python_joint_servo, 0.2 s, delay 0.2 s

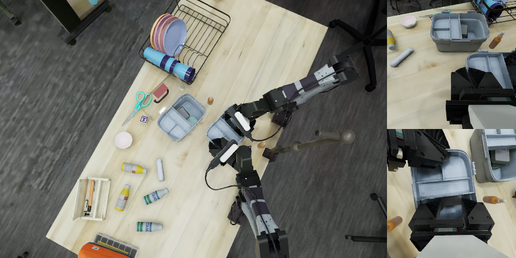R joints 47 62 28 -19 0 -21, 201 -34 63, 41 45 -79, 88 -43 21, 56. L joints -53 51 14 1 -29 -19, 241 81 92, 82 -27 -51, -32 -95 -1, 4. Camera 239 257 1244, 9 -16 -98, -90 -45 -1
right.servo_j([0.815, 1.085, 0.494, -0.329, -0.004, -0.369])
right.gripper.move(0.056)
left.servo_j([-0.921, 0.887, 0.244, 0.019, -0.508, -0.328])
left.gripper.move(0.004)

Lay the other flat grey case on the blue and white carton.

right.servo_j([0.821, 1.079, 0.492, -0.326, 0.008, -0.369])
right.gripper.move(0.071)
left.gripper.move(0.000)
